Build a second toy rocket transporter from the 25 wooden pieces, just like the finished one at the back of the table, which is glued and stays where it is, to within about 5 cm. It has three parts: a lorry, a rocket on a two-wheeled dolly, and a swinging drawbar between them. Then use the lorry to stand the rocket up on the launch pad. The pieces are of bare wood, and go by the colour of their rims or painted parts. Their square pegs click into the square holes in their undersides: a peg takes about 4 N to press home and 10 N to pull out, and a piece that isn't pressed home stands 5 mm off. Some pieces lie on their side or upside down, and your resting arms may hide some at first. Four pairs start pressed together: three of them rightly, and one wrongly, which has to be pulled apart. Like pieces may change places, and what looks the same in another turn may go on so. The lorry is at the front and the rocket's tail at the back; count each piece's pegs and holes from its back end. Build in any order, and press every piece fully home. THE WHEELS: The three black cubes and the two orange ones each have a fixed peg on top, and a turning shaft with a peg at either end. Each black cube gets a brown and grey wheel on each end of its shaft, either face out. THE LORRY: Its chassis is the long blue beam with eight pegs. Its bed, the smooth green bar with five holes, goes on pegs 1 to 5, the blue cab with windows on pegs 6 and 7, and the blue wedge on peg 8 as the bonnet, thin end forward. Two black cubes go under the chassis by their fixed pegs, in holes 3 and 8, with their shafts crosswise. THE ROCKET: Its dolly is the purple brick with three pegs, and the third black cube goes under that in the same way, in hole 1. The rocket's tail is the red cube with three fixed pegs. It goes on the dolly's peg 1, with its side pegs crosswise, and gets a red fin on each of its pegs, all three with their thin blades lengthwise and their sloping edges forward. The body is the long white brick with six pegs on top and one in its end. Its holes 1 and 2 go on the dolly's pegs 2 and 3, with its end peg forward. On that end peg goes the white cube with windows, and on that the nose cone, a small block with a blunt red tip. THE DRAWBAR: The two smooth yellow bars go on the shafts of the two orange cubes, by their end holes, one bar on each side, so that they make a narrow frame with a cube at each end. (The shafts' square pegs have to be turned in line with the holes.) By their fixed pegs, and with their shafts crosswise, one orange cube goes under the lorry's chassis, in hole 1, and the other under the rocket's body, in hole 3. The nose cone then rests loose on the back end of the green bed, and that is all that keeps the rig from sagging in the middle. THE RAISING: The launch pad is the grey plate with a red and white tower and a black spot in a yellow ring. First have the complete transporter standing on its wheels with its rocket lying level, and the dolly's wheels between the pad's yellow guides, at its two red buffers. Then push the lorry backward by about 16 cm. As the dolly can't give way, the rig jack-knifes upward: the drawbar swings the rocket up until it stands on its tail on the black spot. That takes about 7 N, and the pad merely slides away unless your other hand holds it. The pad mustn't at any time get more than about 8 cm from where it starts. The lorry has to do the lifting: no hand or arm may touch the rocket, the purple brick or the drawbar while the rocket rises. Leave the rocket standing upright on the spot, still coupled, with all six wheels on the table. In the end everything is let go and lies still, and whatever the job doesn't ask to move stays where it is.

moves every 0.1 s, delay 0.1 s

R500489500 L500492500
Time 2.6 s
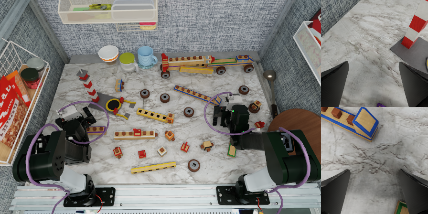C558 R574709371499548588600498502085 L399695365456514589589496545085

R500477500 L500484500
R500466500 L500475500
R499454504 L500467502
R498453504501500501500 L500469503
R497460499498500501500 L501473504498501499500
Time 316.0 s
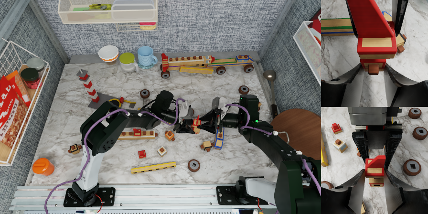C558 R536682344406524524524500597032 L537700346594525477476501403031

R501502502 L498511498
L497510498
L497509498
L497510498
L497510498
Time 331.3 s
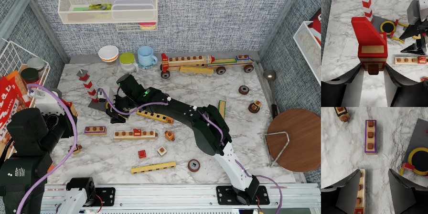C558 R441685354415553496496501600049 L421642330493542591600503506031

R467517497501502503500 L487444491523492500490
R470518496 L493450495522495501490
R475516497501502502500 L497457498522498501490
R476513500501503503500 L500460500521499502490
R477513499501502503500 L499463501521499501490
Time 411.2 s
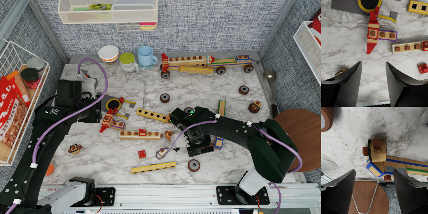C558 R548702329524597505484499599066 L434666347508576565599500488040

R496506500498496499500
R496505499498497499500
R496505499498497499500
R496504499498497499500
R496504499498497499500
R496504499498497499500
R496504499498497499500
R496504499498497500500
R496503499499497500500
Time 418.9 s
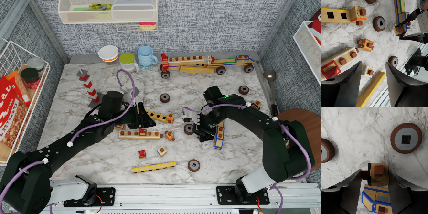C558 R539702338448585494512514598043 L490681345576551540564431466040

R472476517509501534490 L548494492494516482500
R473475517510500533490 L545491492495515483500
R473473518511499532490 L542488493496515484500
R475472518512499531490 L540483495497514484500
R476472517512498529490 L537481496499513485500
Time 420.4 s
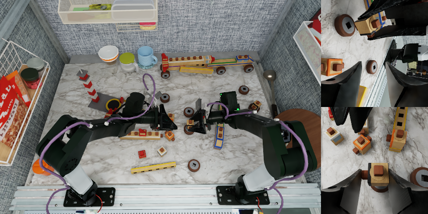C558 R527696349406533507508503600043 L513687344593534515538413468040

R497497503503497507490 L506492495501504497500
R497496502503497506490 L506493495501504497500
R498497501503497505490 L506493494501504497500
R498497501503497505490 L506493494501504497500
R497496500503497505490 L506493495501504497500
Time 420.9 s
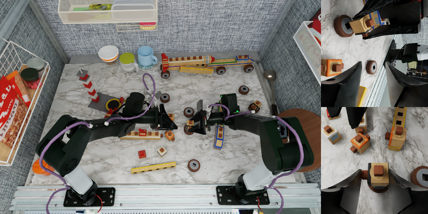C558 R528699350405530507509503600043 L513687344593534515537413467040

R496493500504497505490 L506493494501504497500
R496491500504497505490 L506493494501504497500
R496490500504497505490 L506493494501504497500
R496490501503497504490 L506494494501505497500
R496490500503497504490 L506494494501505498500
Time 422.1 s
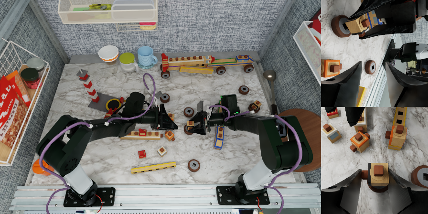C558 R528699349404529507507502600043 L513686343593533515536413467040

R497492501502498503490 L504496496501503498500
R498494503503499502490 L504496497501503499500
R499495503 L503497498
R499495503 L502498499
R499496503 L502498500
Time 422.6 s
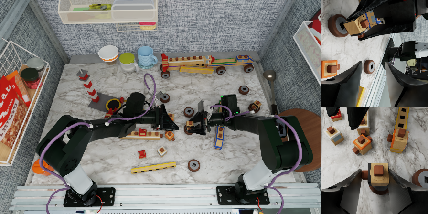C558 R527698349404527505506502600043 L514686342594532513534413466040

R499496504 L502498500
R499496503 L502498500
R499496503 L502498500
R499496503 L502498500
R499496503 L502498500
R499496503
R499496503
R499496503 L499502500
R499497502 L499502500
R500497501 L499502500
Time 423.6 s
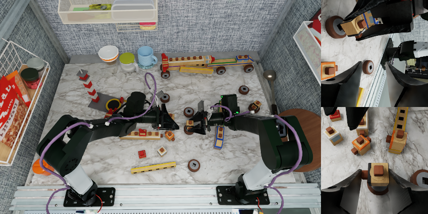C558 R527698349404526506506500600043 L515685342594531512534413465040

R500497501
R500498501
R500498501
R500498501
R500498501
R500498501
R500498501
R500498501
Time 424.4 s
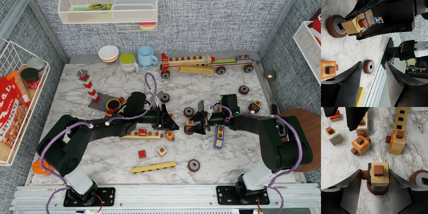C558 R527698350404526506506500600043 L515685342594532512534413465040

R500498501
hold
R501500502501502500490
R502502503502503500490
R503504503503503500490
R503508500502503500490
R503510498
R502511497
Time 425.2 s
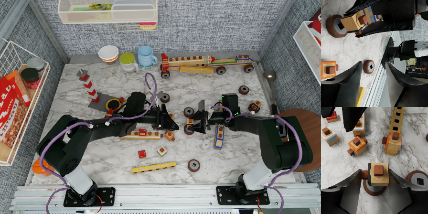C558 R527697351403525508507497600043 L515685342594532512534413465040

R502510498
R502511497498502499490
R502511496497502498490
R502512495496502498490
R503512495496502498490
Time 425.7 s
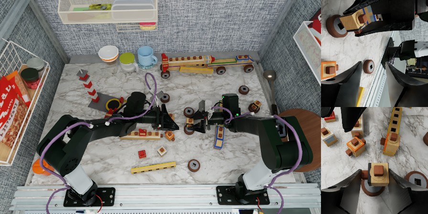C558 R527697352403524509508494600043 L515685342594532512534413465040

R502512495496501498490
R502512495496501498490
R502512495496501498490
R503512495496502498490
R502512495496502498490
R502512495496501498490
R502511496497501498490
R502510497497501498490
R502510496497502498490
R502510497497502498490
R502510496497502498490
R502509497497502498490
R502510497497501498490
R502509497498501498490
R502509497498501498490
R502509497497501498490
R502509497497502498490
R502509497497502498490
R502509498498501498490
R502509498
R502509498498501498490
R502509497498502498490
R502509498498502498490
R502509498498501498490
R502508499
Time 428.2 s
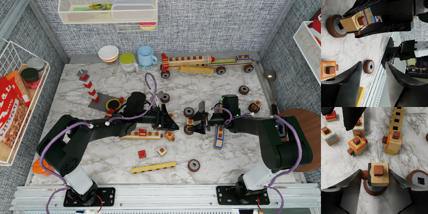C558 R527698351403524509508496600043 L515685342594532512534413465040

R502508499
R502507499
R502506499
R502506499
R502506499
R502506500
R502506500
R502506500
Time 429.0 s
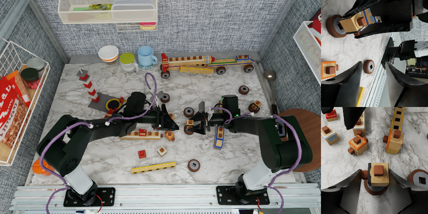C558 R528698350403524508508497600043 L515685342594532512534413465040

R502506500
R502505500
R501505500
R501503500
R500503499
R500503499
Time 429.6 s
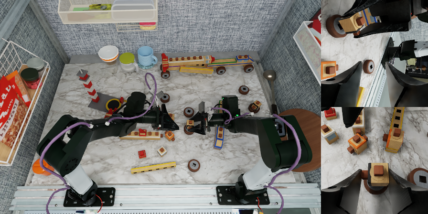C558 R528699351404525509508497600043 L515685342594532512534413465040

R500503499
R500503499
R500503499
R500502499
R500502499
R500503499499502500490
R501503499
R501503499
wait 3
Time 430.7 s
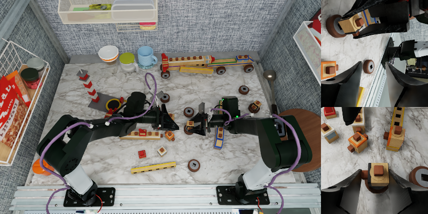C558 R528700350404525509509498600043 L515685342594532512534413465040

hold
R500500501500502500490
R500500502500503500490
hold
R500498502
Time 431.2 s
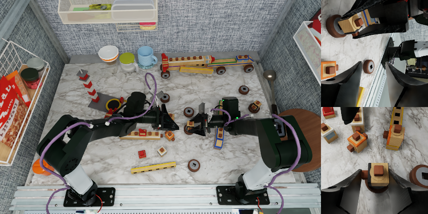C558 R528701350404526511511499599043 L515685342594532512534413465040

R499497502
R499497501
R499497500
R499497500
R499497500
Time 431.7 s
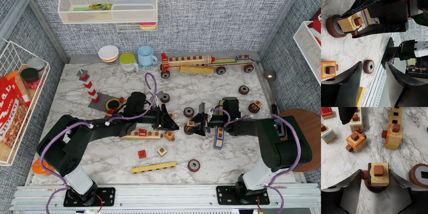C558 R528701351404526512512499599043 L515685342594532512534413465040

R499497500
R499497500
R499497500
R499497500
R499497500
R499497500
R500497501
R500497501
R500498501
R500497500
R500497501
R500497500
R499498500
R499498500
R499498500
R500498501
R500502500499500500490
R500506499498500500490
R500508498497500500490
R500510498496500500490
R501514496495500499490
R502517496494501497490
R503521494492502496490
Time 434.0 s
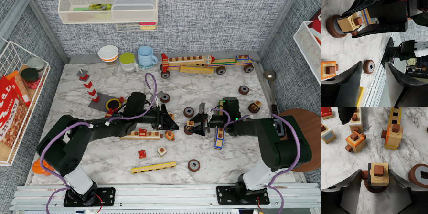C558 R528701351404525512512498599043 L515685342594532512534413465040

R504526493491502495490
R505530493489503494490
R506534492488504493490
R507537490486505492490
R508541489485506490490
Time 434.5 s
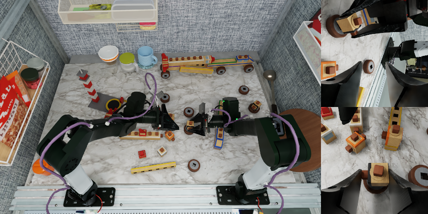C558 R528701351404524512511498599043 L515685342594532512534413465040

R509545488484507489490
R511550487482507488490
R511549487482508488490
R511549487482508487490
R511549487482508487490
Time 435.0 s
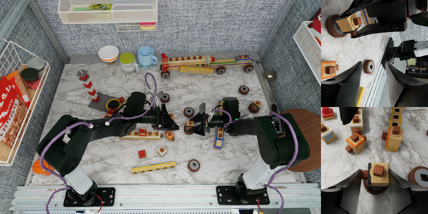C558 R528701351403522511510497599043 L515685342594532512534413465040

R511549487482508487490
R509541489485507489490
R507533491488505490490
R505525493491504492490
R503518495494503494490
R501510497497501496490
R500503499499500498490
R500503498
R500504499
R500504499498500497490
R500504499
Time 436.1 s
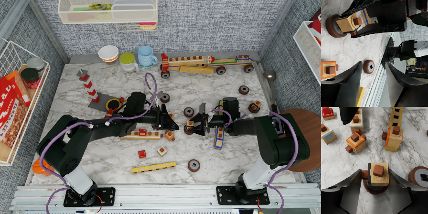C558 R528701351403522511510497599043 L515685342594532512534413465040

R500504499
R500504499
R500504500498501498490
R500504500497501498490
R500504499497501498490
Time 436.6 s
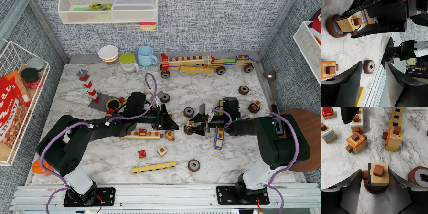C558 R528701351403523511510496599043 L515685342594532512534413465040

R500504500498501498490
R500504500498501498490
R500504500498501498490
R500504500498501498490
R500491500499500499490
R500478499500500500490
R500467499
R499458502
R495468502500490500490
R493482499498482499490
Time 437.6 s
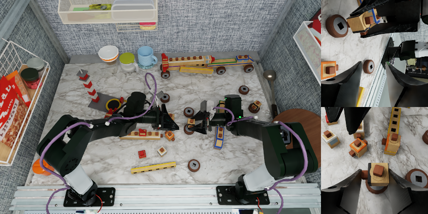C558 R528693350404524512511495599043 L515685342594532512534413465040

R491495493495474497490
R489504482492469498490
R490505473491474500490
R492498474492480503490
R495497478494487505490
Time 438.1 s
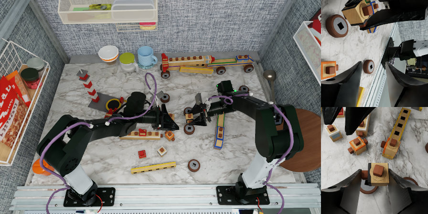C558 R527693354406532490489496599043 L515685342594532512534413465040

R499500481496493505490
R500502488497497505490
R500505495497499505490
R500506497497500505490
R500508496496500505490
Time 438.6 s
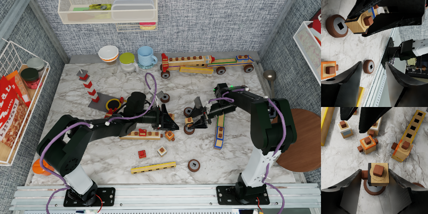C558 R527694350407532482480496598043 L515685342594532512534413465040

R501508496495500505490
R502509496495500505490
R502507496495501505490
R501503497496501505490
R500499497496501505490
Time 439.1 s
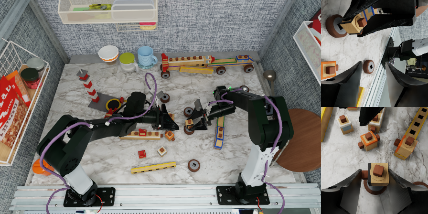C558 R527698350407531481478496598043 L515685342594532512534413465040

R499499497496501505490
R499499497495502504490
R499499497495502504490
R500499497494502504490
R499498498495502504490
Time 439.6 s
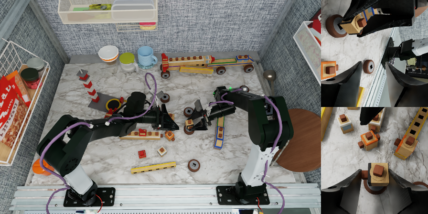C558 R527698350407531480478495597043 L515685342594532512534413465040

R499498498495502504490
R499498498495502504490
R499498498495502504490
R499498498495502504490
R499498498495502504490
R499498498495502504490
R499498499496501504490
R499498498496501504490
R499497498498500503490
R499496500
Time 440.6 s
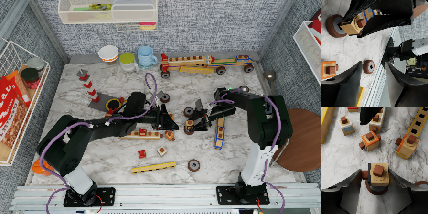C558 R527698349406528481480500598043 L515685342594532512534413465040

R499496500
R499497501
R499497501
R499497501
R501498502
R503500503502501503490
R503502503502501503490
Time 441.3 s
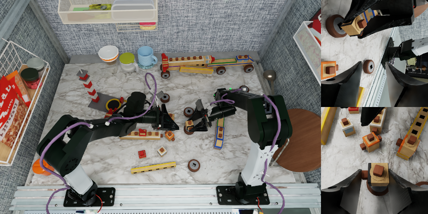C558 R528698349406527480480500598043 L515685342594532512534413465040

R503503503503501503490
R501503501503500502490
R499504501503499502490
R499502502503499501490
R499501503503499501490
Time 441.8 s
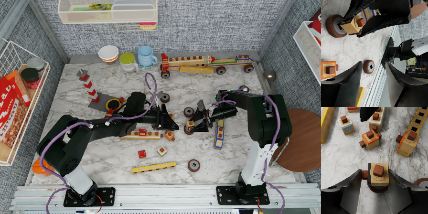C558 R529700349405526482481501598043 L515685342594532512534413465040

R499499503503499501490
R499499503504499501490
R499499503503499501490
R499498503503499501490
R499498503503500501490
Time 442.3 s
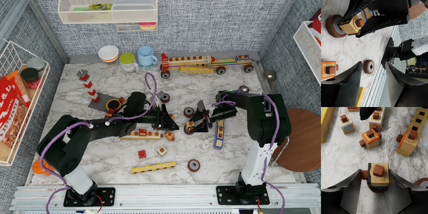C558 R529700349405526481481500598043 L515685342594532512534413465040

R499498503503500501490
R499497503503500501490
R499497502503500501490
R499497502
R499497502
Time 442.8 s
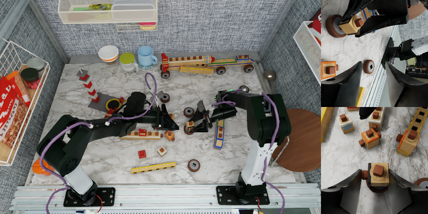C558 R529701349405526482481500598043 L515685342594532512534413465040

R499497502
R499497502
R499496502
R499496503
R499496503
R499496502
R499496502
R499496502
R499496502
R499496502
R499496502
R499496502
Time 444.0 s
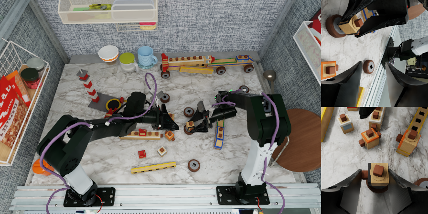C558 R529701349405526482481499598043 L515685342594532512534413465040

R499497502
R499497501
R500497501
R500497501
R500497500
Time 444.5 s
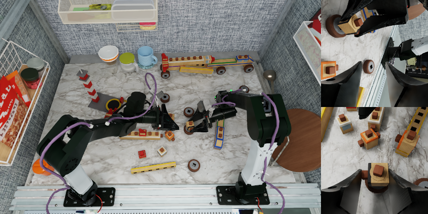C558 R529701349405525482481498598043 L515685342594532512534413465040

R500497500
R500497501
R500497501
R500497500
R500497500
R500497500
R500497500
R500497500
R500497500
R500497500
R500497500
R500498500
hold
hold
hold
hold
R500500500
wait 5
R500500501
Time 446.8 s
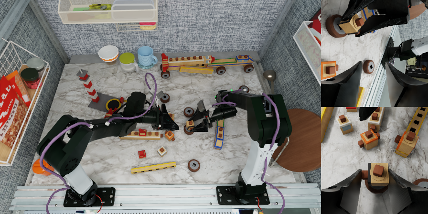C558 R529700349405525482481498598043 L515685342594532512534413465040

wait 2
R500500502
R500500502
R500500502
R500500503
R500500503
R500500503
R500500503
R500500503
R500500503
R500500502
